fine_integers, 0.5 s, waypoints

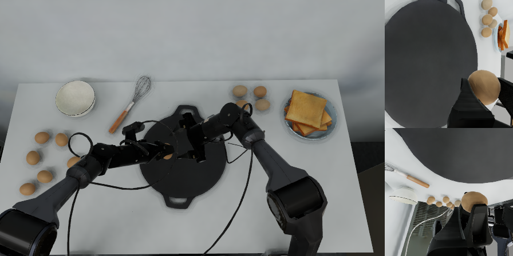R 343 2 138, -10 71 -70, -95 -27 -14, 65. L 337 42 110, 28 -69 -67, -4 -70 71, 41. Camera 67 -48 985, 36 1 -93, -2 -100 -1
34350,225,13785,-20122,14240,7203,6464,33656,4250,10986,23263,908,3534,4092

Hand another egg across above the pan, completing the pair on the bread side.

34376,772,14183,-19997,14155,7308,6504,34133,3819,11806,23052,963,3738,3614
